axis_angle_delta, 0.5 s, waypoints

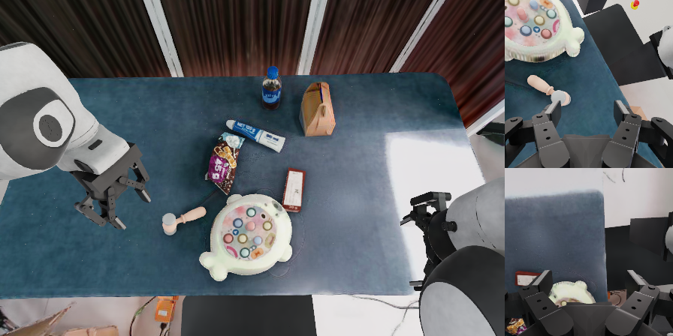R 335 -251 310, 0 1 -100, -100 3 0, 85. L 412 252 218, -35 -21 -91, -87 43 24, 62. Camera 263 -7 767, 42 3 -91, 4 -100 -1

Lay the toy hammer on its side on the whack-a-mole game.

left position: 5.3 -0.3 -5.4; rotation: -0.52 0.55 -0.66 21.1
